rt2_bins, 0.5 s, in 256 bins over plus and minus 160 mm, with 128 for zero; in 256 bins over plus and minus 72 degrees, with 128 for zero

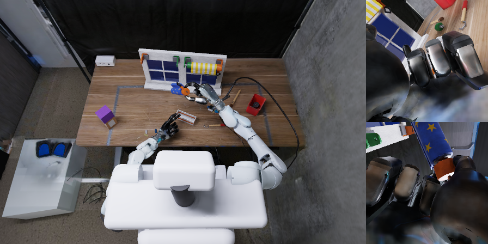R 500 2 342, 13 97 -20, -77 -3 -64, 36, tips -24 -139 245, -23 -187 246, -5 -142 145, 20 -138 143, 37 -147 131. L 464 55 144, 51 -70 50, 35 -36 -87, 51, tips -47 136 233, -47 198 231, -20 155 132, 0 156 130, 15 166 116. Camera -180 -10 1308, 46 2 -89, 2 -100 -2

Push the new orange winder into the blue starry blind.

0 115 122 126 110 118 134 221 128 128 128 128 128 128 128 128 128 128 128 128 128 128 128 125 104 168 70 151 122 110 128 128 128 128 128 128 128 128 128 128 128 128 128 128 128
